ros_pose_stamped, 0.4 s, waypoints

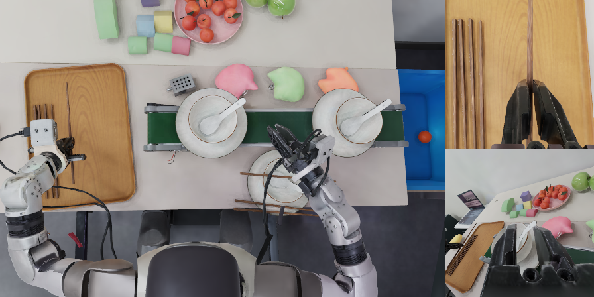R 283 -161 238, 80 57 -18, 43 -76 -50, 17. L 280 305 84, 55 -6 -83, 8 -99 12, 5. Camera 162 1 934, 12 -8 -99, 0 -100 8
right_pose: {position: {x: 0.2828, y: -0.1612, z: 0.2380}, orientation: {x: -0.767, y: -0.034, z: -0.539, w: 0.347}}
right_gripper: {position: 0.0170}
left_pose: {position: {x: 0.2795, y: 0.3052, z: 0.0835}, orientation: {x: 0.955, y: 0.056, z: 0.288, w: 0.047}}
left_gripper: {position: 0.0053}

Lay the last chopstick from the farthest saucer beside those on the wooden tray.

right_pose: {position: {x: 0.2784, y: -0.1774, z: 0.2359}, orientation: {x: -0.773, y: -0.030, z: -0.531, w: 0.346}}
right_gripper: {position: 0.0181}
left_pose: {position: {x: 0.2550, y: 0.3391, z: 0.0633}, orientation: {x: 0.966, y: 0.064, z: 0.252, w: 0.004}}
left_gripper: {position: 0.0000}
